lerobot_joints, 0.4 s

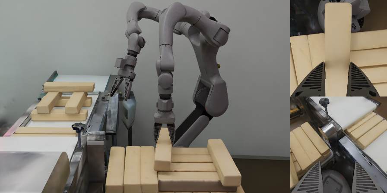R joints 46 -31 -120 -115 145 -23 -43, 525 39 256, 42 25 -87, 52 -86 0, 98. L joints -55 -7 -150 -111 -55 -34 2, 384 362 105, 0 0 -100, -90 44 0, 75. Camera 977 1682 876, -33 -88 -34, -94 35 0
{"right_j1.pos": 46.1, "right_j2.pos": -31.2, "right_j3.pos": -120.1, "right_j4.pos": -115.1, "right_j5.pos": 145.3, "right_j6.pos": -23.3, "right_j7.pos": -43.4, "right_grip.pos": 81, "left_j1.pos": -55.2, "left_j2.pos": -6.7, "left_j3.pos": -150.1, "left_j4.pos": -111.1, "left_j5.pos": -55.3, "left_j6.pos": -33.6, "left_j7.pos": 1.6, "left_grip.pos": 62}

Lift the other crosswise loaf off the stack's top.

{"right_j1.pos": 47.5, "right_j2.pos": -30.5, "right_j3.pos": -121.6, "right_j4.pos": -115.1, "right_j5.pos": 145.8, "right_j6.pos": -22.4, "right_j7.pos": -42.3, "right_grip.pos": 82, "left_j1.pos": -55.6, "left_j2.pos": -8.1, "left_j3.pos": -155.7, "left_j4.pos": -107.3, "left_j5.pos": -57.4, "left_j6.pos": -32.1, "left_j7.pos": -3.7, "left_grip.pos": 58}
